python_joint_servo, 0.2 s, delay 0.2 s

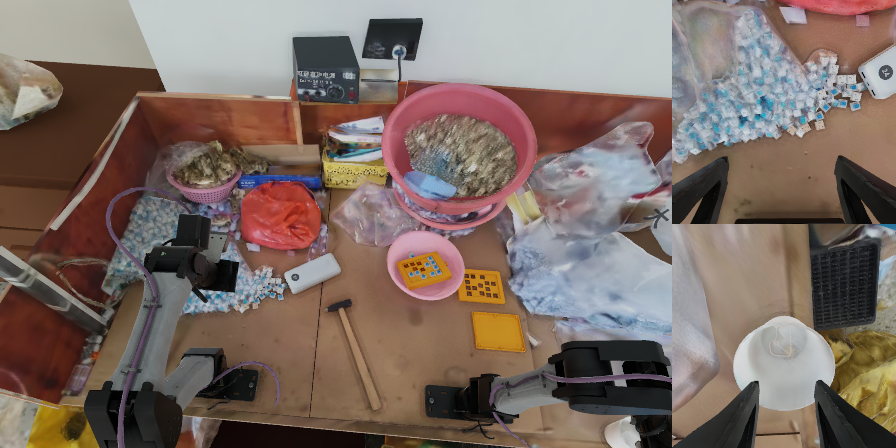R joints -97 99 72 -55 0 0, -41 -636 93, -2 -12 -99, -99 12 0, 38. L joints 3 57 54 -68 1 3, 204 310 174, 33 0 -94, 0 -100 0, 71. Camera -156 23 981, 55 2 -83, 8 -100 2
right.servo_j([-1.693, 1.733, 1.249, -0.960, 0.004, -0.003])
right.gripper.move(0.038)
left.servo_j([0.060, 0.993, 0.938, -1.180, 0.019, 0.060])
left.gripper.move(0.071)

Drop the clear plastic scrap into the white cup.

right.servo_j([-1.685, 1.383, 1.060, -0.910, 0.010, 0.003])
right.gripper.move(0.037)
